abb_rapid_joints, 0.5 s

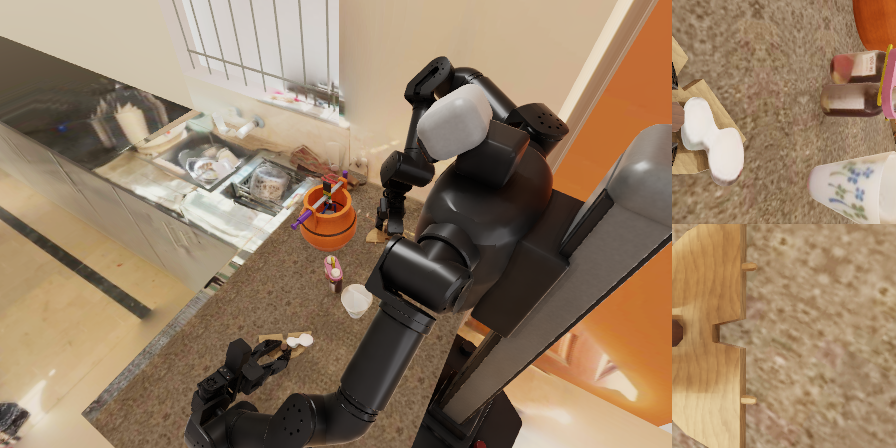R joints -106 -27 139 -135 -32 61 25, 306 -183 27, 13 -16 -98, 79 61 0, 32. L joints 2 56 -15 -56 31 -42 -89, 274 368 26, 0 -87 -50, -100 0 0, 32. Camera -93 565 987, 43 -50 -75, -76 -65 0
T_ROB_R: MoveAbsJ [-106.1,-26.9,139.0,-135.3,-31.8,61.3,25.1], vmax, fine, tool0;
T_ROB_R: g_MoveTo 31.8;
T_ROB_L: MoveAbsJ [2.2,56.0,-15.0,-55.6,30.9,-41.8,-88.9], vmax, fine, tool0;
T_ROB_L: g_MoveTo 31.7;

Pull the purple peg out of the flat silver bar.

T_ROB_R: MoveAbsJ [-107.9,-27.5,138.5,-136.8,-32.4,61.3,26.0], vmax, fine, tool0;
T_ROB_R: g_MoveTo 32.2;
T_ROB_L: MoveAbsJ [8.5,61.7,-13.4,-64.6,34.4,-38.3,-84.6], vmax, fine, tool0;
T_ROB_L: g_MoveTo 31.5;
